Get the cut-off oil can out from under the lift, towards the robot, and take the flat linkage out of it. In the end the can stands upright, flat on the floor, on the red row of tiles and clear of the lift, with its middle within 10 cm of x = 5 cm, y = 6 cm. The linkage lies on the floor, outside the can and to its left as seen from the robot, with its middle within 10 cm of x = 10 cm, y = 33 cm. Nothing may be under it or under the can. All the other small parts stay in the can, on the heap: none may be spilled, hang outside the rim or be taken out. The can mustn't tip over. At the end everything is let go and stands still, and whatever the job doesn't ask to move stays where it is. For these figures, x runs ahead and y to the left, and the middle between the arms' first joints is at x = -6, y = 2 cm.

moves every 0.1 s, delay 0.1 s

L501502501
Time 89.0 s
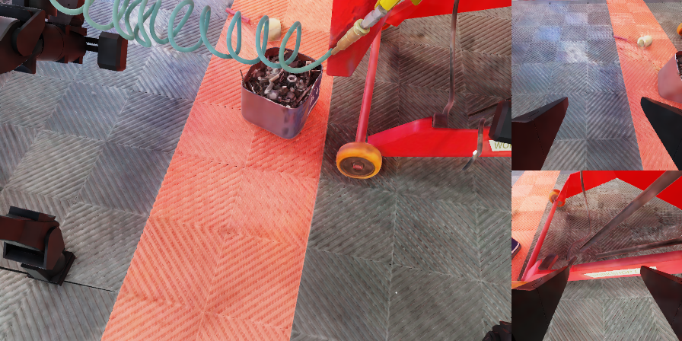C556 R615641362517565574598500478086 L424641409520566573597499475086

L504507506501501500500
L508515510503502500500
L512522514504502499500
L514528514504503499500
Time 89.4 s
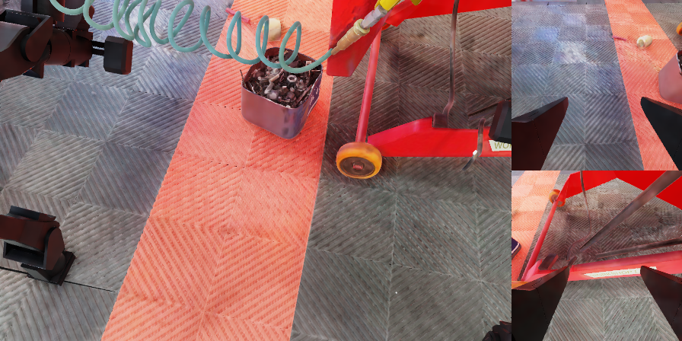C556 R615641362517565574598500478086 L427647412522564574596499473086

L515532513504503499500
L515532510505504499500
L514532507505503499500
L513528503505503499500
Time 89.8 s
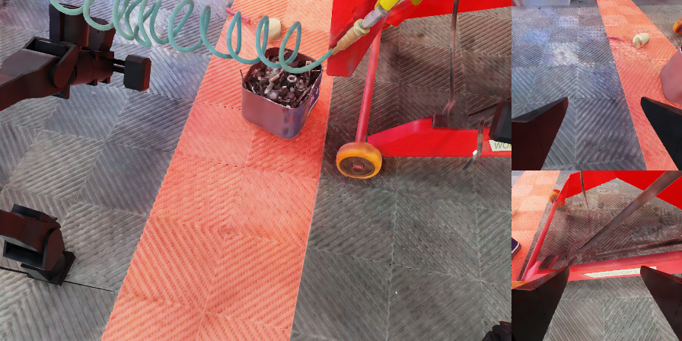C556 R615641362517565574598500478086 L433660416526558577595499469086

L511525500504503499500
L507518499503502499500
L504511500
L502504500
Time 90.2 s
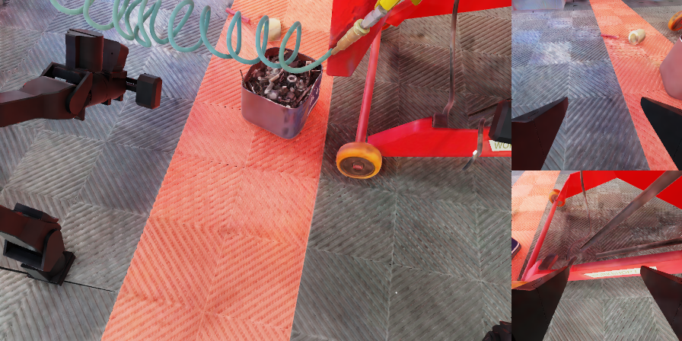C556 R615641362517565574598500478086 L436668416529555578594500466086

hold
hold
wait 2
L503499502501501500500
L513496506500502500500
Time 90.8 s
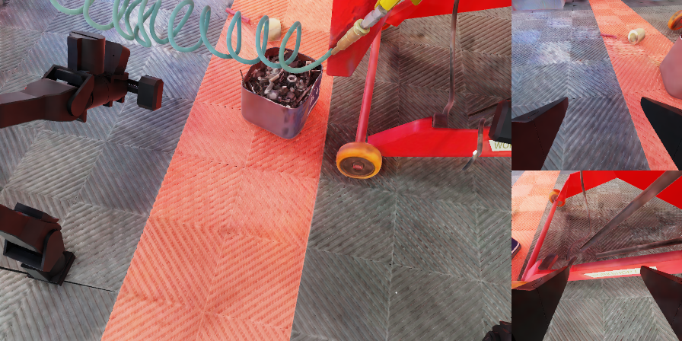C556 R615641362517565574598500478086 L436668416529555579594500466086

L527492511499504500500
L542488514499505500500
L554488516499506500500
L566489515499507500500
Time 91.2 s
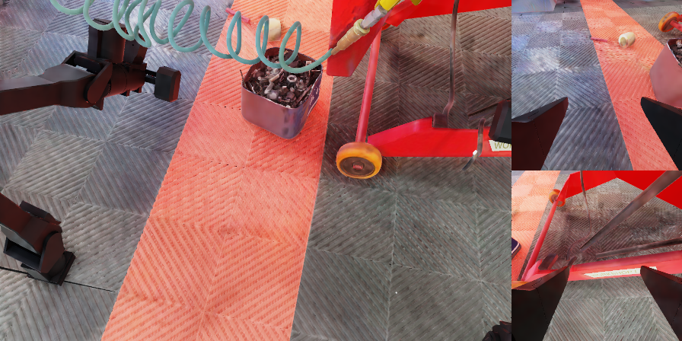C556 R615641362517565574598500478086 L451665421534556576591500459086

L576491511499508500500
L584495505499508500500
L589498496499509500500
L590500488500509501500
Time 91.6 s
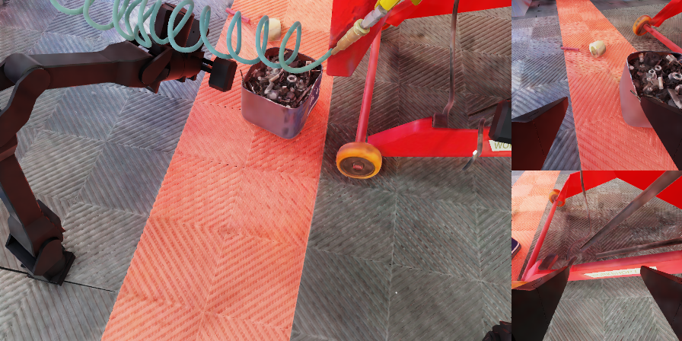C556 R615641362517565574598500478086 L484663424542557571586500449086

L587503481500508501500
L580506475500507500500
L571508472500507500500
L558508474500506500500
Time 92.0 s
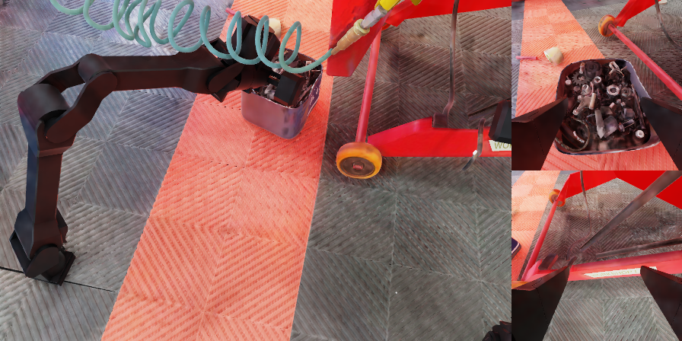C556 R615641362517565574598500478086 L517666414549557566580501440086

L542507479500504500500
L524505486
L509502495
hold
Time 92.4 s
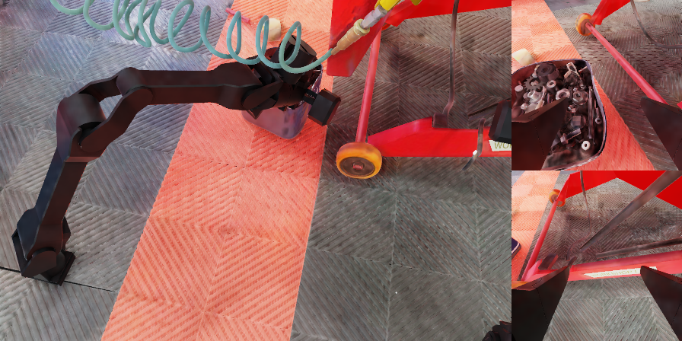C556 R615641362517565574598500478086 L528668408551557564577501437086

hold
hold
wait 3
L501503500498500502484
L501505501497500503484
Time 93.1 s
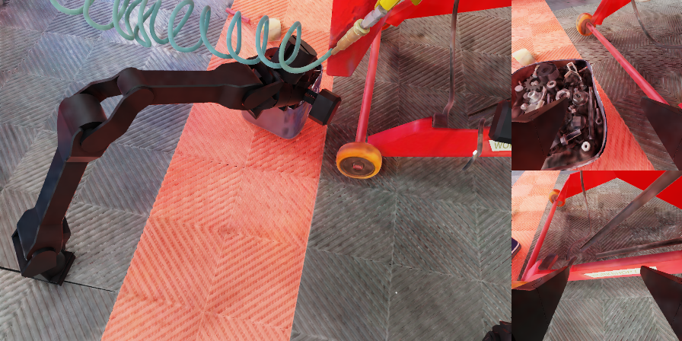C556 R615641362517565574598500478086 L528668409551558564578502437074

L501507501496500503479
L501507501496500503490
L502507501495500503476
L502508501495500504492
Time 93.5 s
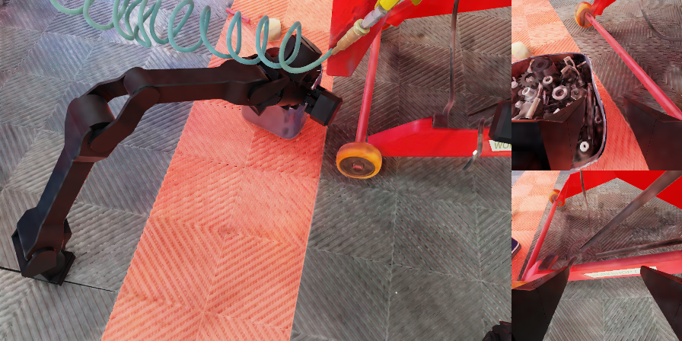C556 R615641362517565574598500478086 L529671409548564560578501437046

L501504501497500502491
L500504500498500502494
L500504500498500502483
L500505500
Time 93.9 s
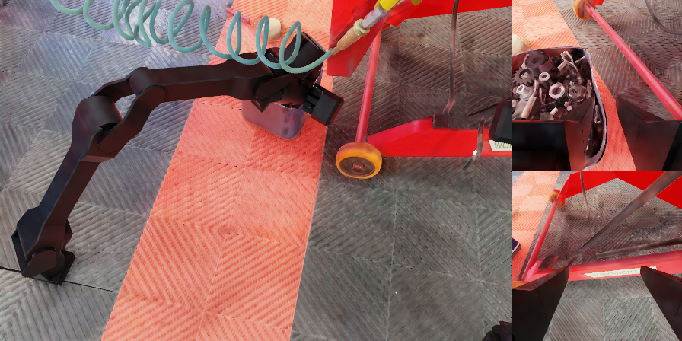C556 R615641362517565574598500478086 L529673409545568558578502437017

L500505500498500502505
L500505499498500502500
L500505500497500502500
L500504500
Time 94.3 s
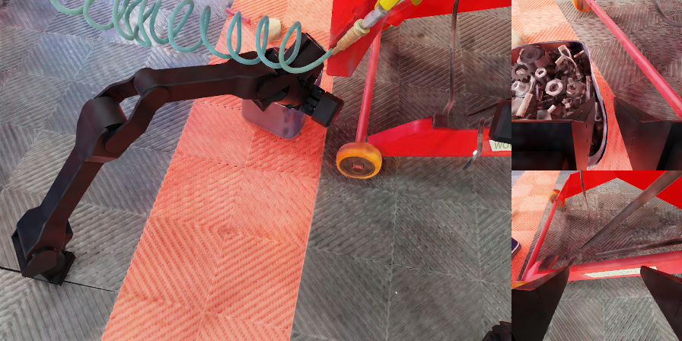C556 R615641362517565574598500478086 L529675409544571556578502437021

L500504500498500501500
L500504500
L500505500498500502500
L500505500
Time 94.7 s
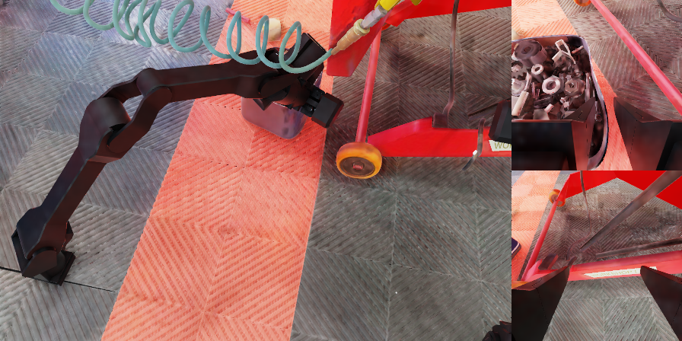C556 R615641362517565574598500478086 L529677409543573554578501437021

L499505500498500502500
L500505499
L500504500499500501479
L499503500499500501479
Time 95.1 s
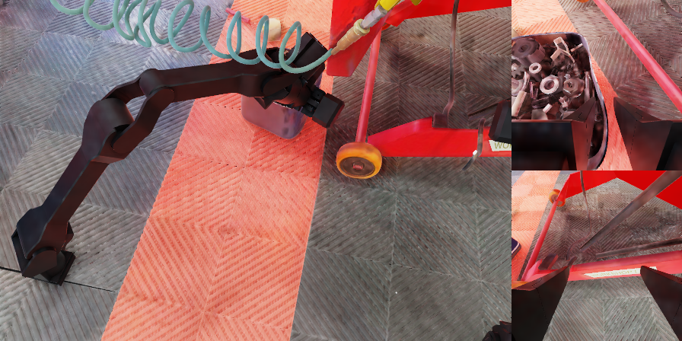C556 R615641362517565574598500478086 L528677410541574554578502438009

L500503499499500501492
L501503498499500500494
L502503498499501500494
L502504498499501500494
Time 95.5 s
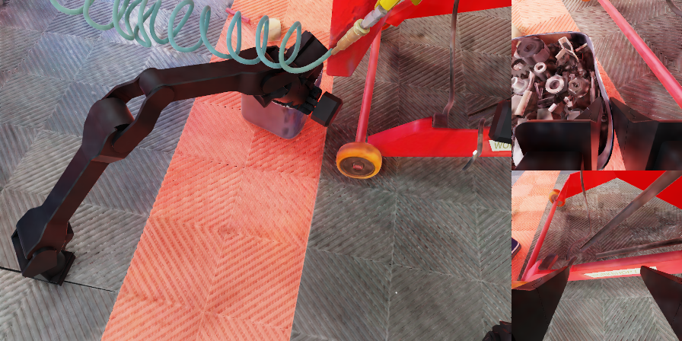C556 R615641362517565574598500478086 L528677410540574554579502438007

L502503499
L501504498
L501503498
L501504498
L502504497
L501503498
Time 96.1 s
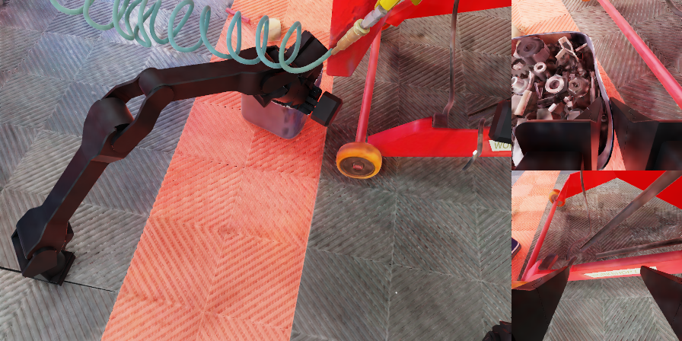C556 R615641362517565574598500478086 L528677410541574553578502438007

L502503498
L501503498
L502503498
L501504498
L501504498
L501504498
L502504498
L501498498
L501492498
L501492498
L502489497500503500494
L500486497501504500495
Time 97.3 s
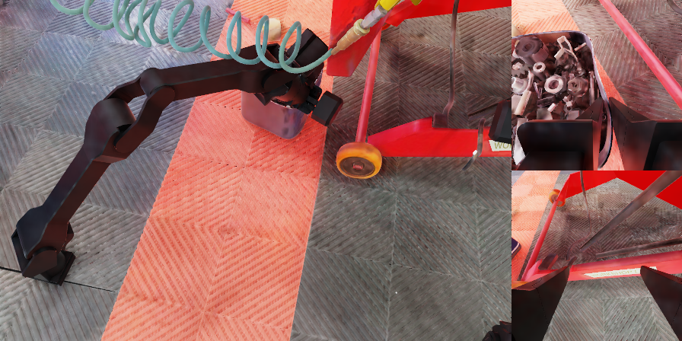C556 R615641362517565574598500478086 L528676410540576552578502437005

L500488497501505499500
L500490497501506498500
L499491497501507498496
L500491497501507498496
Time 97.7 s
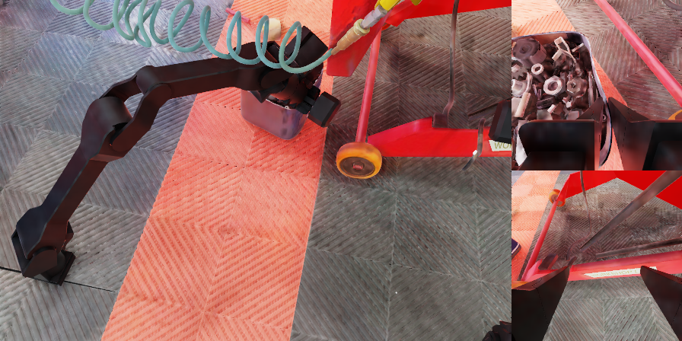C556 R615641362517565574598500478086 L527676408543576548573501432004

L499491496501508498496
L499490497501508498496
L499491496501509498496
L499491496501509498495
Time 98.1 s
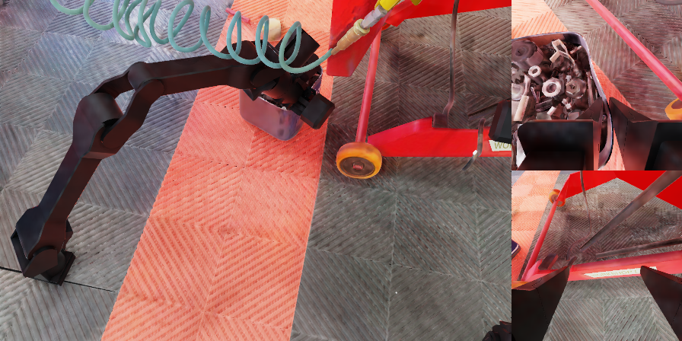C556 R615641362517565574598500478086 L526676407548577542566500425006

L499492495501510498495
L499491495502510499494
L498492494501511499494
L498491494501512498494
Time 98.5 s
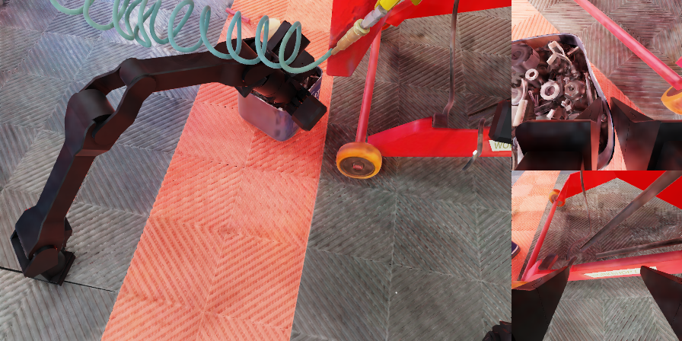C556 R615641362517565574598500478086 L524676406553577536556500417007

L497492493501513498493
L497492492501513498493
L497492491501514498492
L498491489501515498492
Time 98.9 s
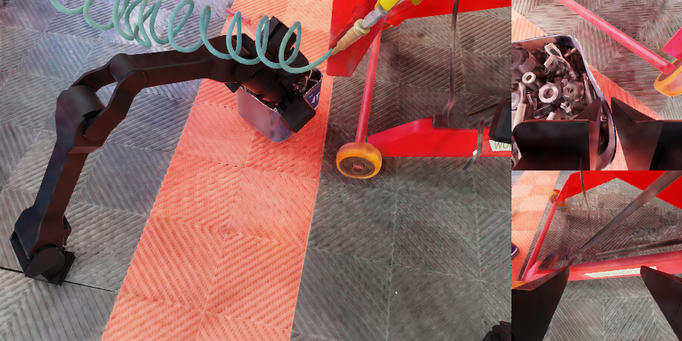C556 R615641362517565574598500478086 L522676404558577526542498409009

L497492489501515498492
L498491488501514497491
L497492488501514498491
L498492488501513498491
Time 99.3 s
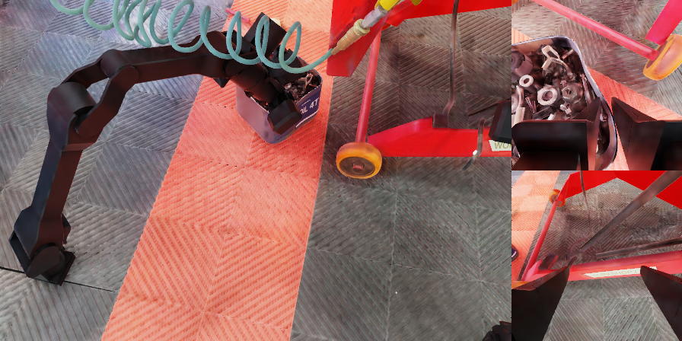C556 R615641362517565574598500478086 L519676401562577515527497404010

L498492487501513498490
L498492486501513497490
L498493485500510498490
L499493485500507498490
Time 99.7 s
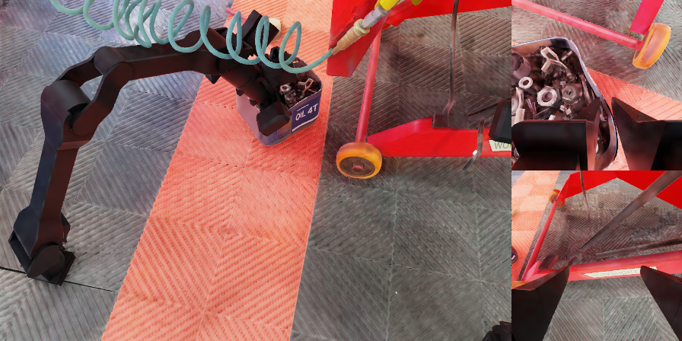C556 R615641362517565574598500478086 L516675399564576507514497401011

L499492486500504498490
L499493485500504498490
L499493484500503498491
L499493484500503498492
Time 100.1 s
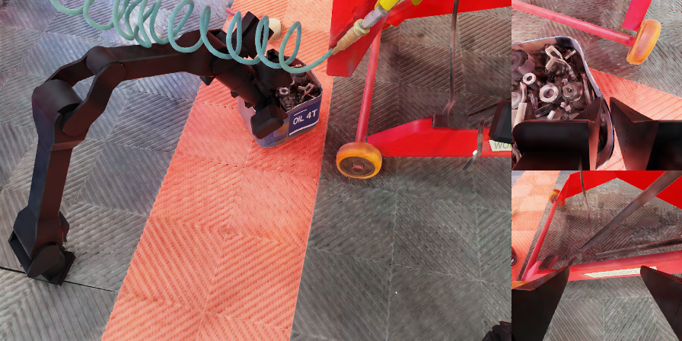C556 R615641362517565574598500478086 L514675396564576506512498401008

L499493483500504498493
L498494483500504498493
L499494482500504498494
L499494482500504498495
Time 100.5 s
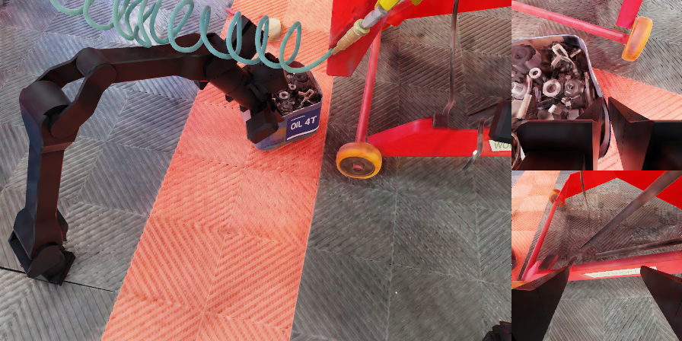C556 R615641362517565574598500478086 L512674393565576506511499401005

L499495482499504498495
L499496482499504498496
L499496482499503498500
L498498481499503499500
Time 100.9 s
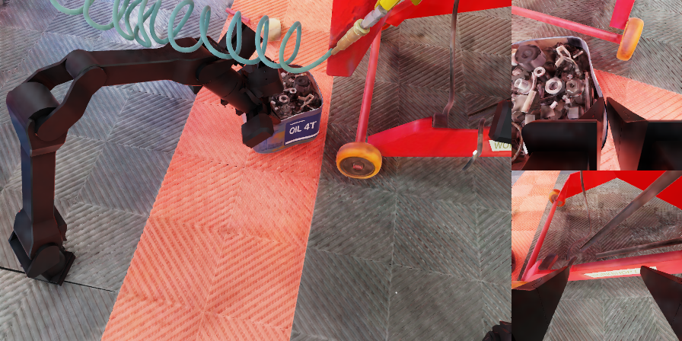C556 R615641362517565574598500478086 L510673390566575507510500400002

L498498480498504499500
L498497482499504499499
L498497482499504499499
L498498481498504500499
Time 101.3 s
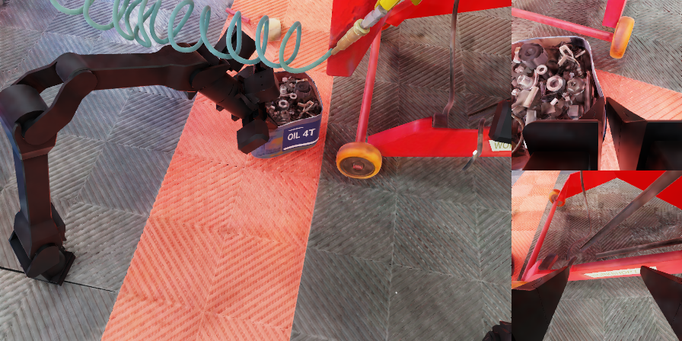C556 R615641362517565574598500478086 L509673386567574506508500400001

L498499482498504500499
L500500500500500500499
L500500500500500500499
L505495499498502498499
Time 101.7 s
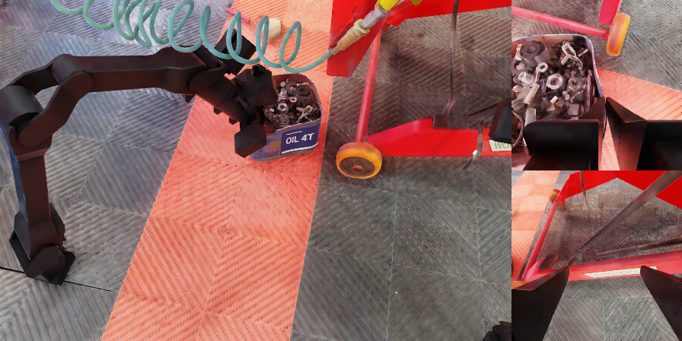C556 R615641362517565574598500478086 L508673385566575504508499400001

L503499500
L502498499
L502499499
L502499499
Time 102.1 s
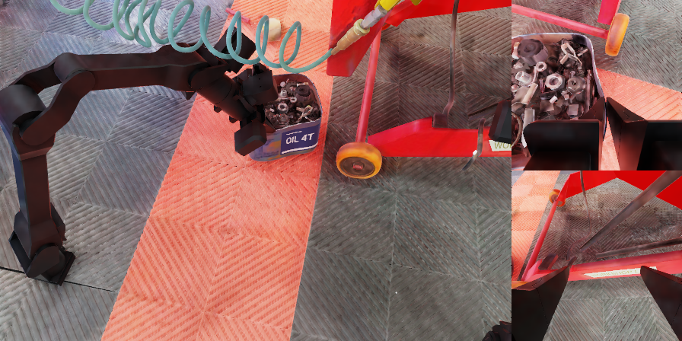C556 R615641362517565574598500478086 L508673385566575502507497400001

L502501499
L502504499
L503505499500500499517
L504505499500500500517
L506509500500500500514
L504509500
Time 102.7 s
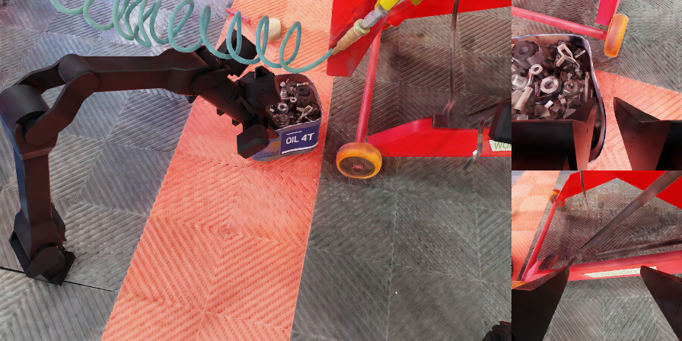C556 R615641362517565574598500478086 L510675385567575502506497400018

L502507501500499500483
L500503500500499500484
L500501499
L500501498
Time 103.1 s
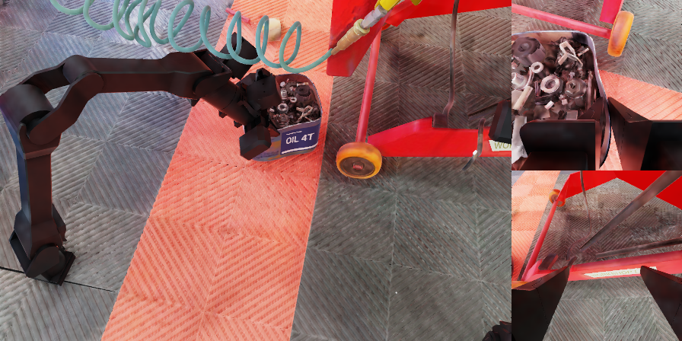C556 R615641362517565574598500478086 L510676386567574504508498400004

L501501498
L500501498
L500497498
L500495497499502501497
L500491498
L500490498500503499497
L500492496500503499497
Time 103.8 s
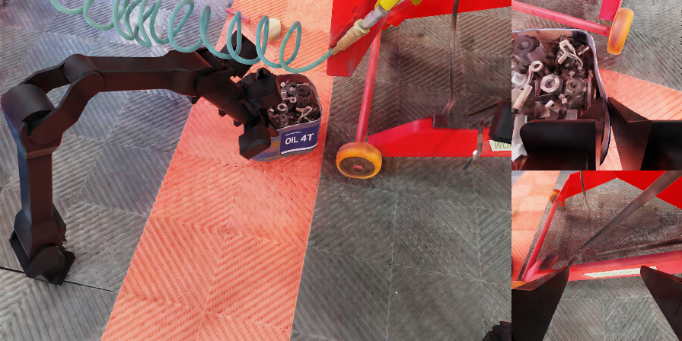C556 R615641362517565574598500478086 L509676385565576503507497400003

L501493496501503499497
L501493496
L501493495500502498497
L501493494
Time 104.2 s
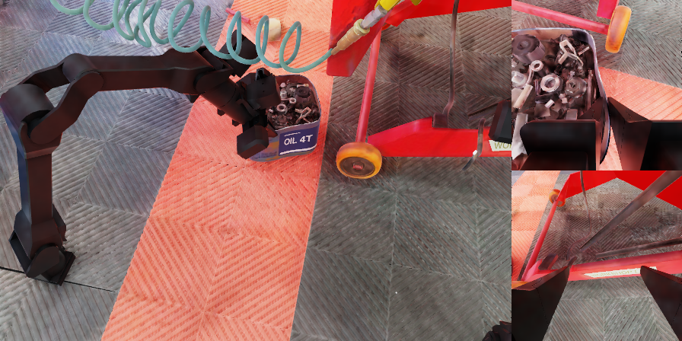C556 R615641362517565574598500478086 L509676385564576502506498400003

L500493494
L500493493501502498497
L501493491501502498497
L501493491500502498497
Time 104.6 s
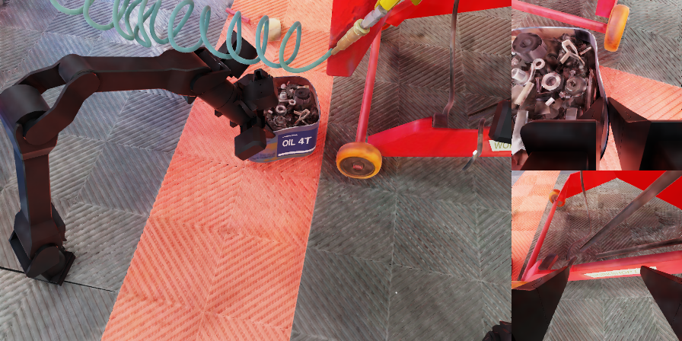C556 R615641362517565574598500478086 L508676384564576503506498400003

L501494490500503498497
L501494489500503498497
L500493489500503498498
L500494487499503498498
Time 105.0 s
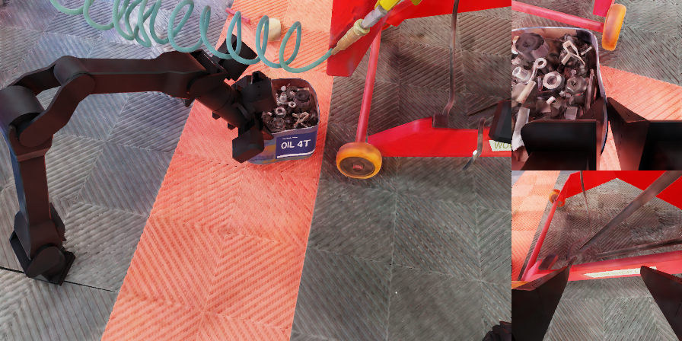C556 R615641362517565574598500478086 L507676382565576502505499400003

L500494486500503498498
L500494485500503498498
L500494485500504498498
L500494485499504498498
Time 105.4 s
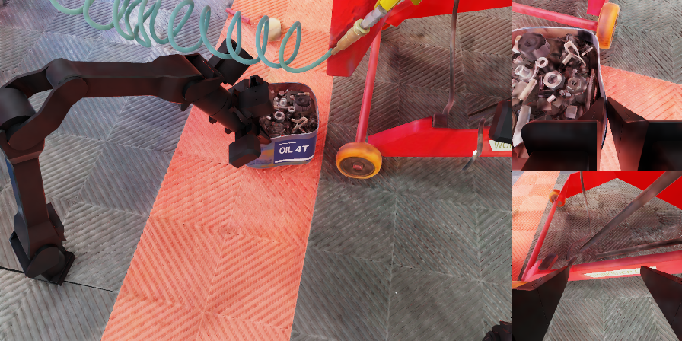C556 R615641362517565574598500478086 L505676379565576502504499400003

L500500500500500500498
L500500500500500500498
L505494502499502497498
L503498502
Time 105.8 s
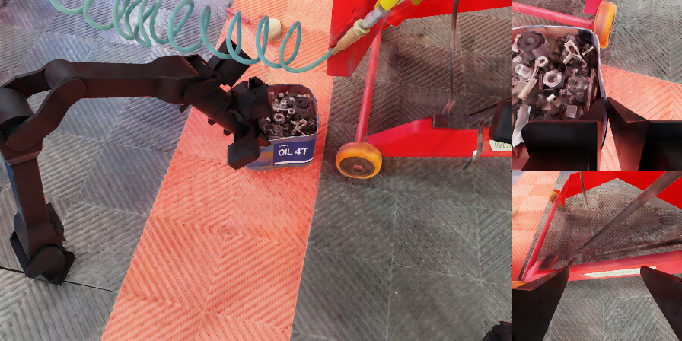C556 R615641362517565574598500478086 L505676379565576500503497400002

L503497501
L502498500
L502497501
L502497500
L502494500
L502493499
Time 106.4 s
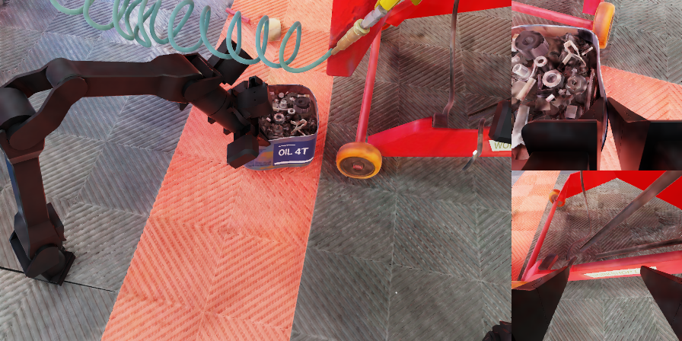C556 R615641362517565574598500478086 L505676379565576499502496400002

L502492499
L502493498501501499498
L502493497
L501493497
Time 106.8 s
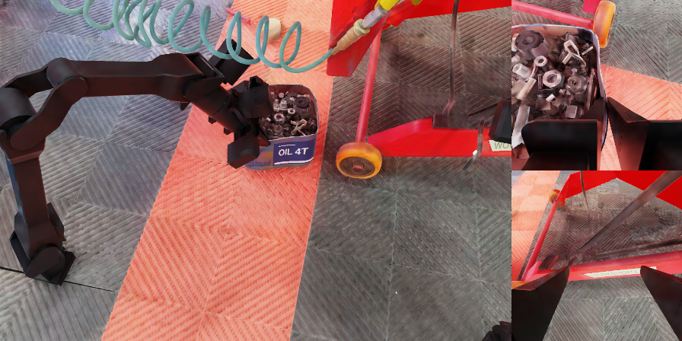C556 R615641362517565574598500478086 L505676379564577499503497400002

L501493496
L500495495500502499498
L501494493
L501493493
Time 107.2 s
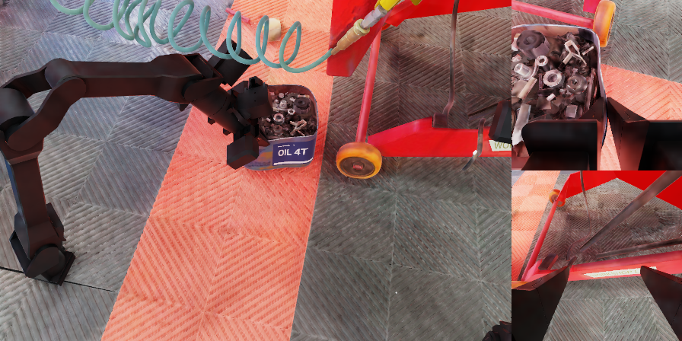C556 R615641362517565574598500478086 L505676378564577500503498400002

L501494491500502498498
L500494490500503498498
L500495489500503498498
L501494489500503498498
